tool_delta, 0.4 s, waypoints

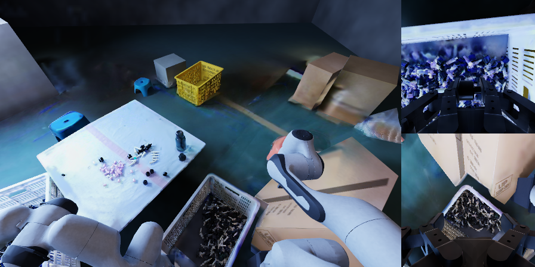R 371 803 422, 3 100 0, 7 0 -100, 85. L -967 1055 175, 0 100 1, 42 1 -91, 29. Camera 1114, -1 74 67, 100 1 0

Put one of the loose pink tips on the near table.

L491504489499500501548
